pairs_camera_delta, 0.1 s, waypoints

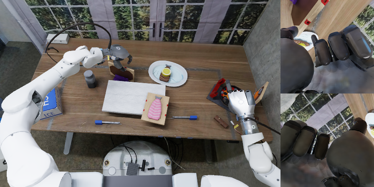R 419 -13 847, 26 -41 87, 2 91 42, 74, tips -67 -117 237, -67 -206 237, -25 -143 134, -4 -144 128, 9 -151 122. L -82 -160 1044, 4 41 91, 38 -85 36, 34, tips -84 137 223, -81 178 223, -40 140 131, -21 144 128, -4 149 121. Camera 986, 1 -50 -86

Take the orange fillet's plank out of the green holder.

R: position x=+35 y=+14 z=-7 rotation rx=-1.8 ry=+12.1 rz=-12.8 grip=+3 thumb thumb_x=+0 thumb_y=+0 thumb_z=+0 index index_x=+0 index_y=+0 index_z=+0 | L: position x=+0 y=+1 z=+0 rotation rx=+0.2 ry=-0.7 rz=-0.3 grip=+3 thumb thumb_x=+0 thumb_y=+1 thumb_z=+0 index index_x=+1 index_y=-1 index_z=+0 ring ring_x=+0 ring_y=+0 ring_z=+0 little little_x=+0 little_y=+0 little_z=+0
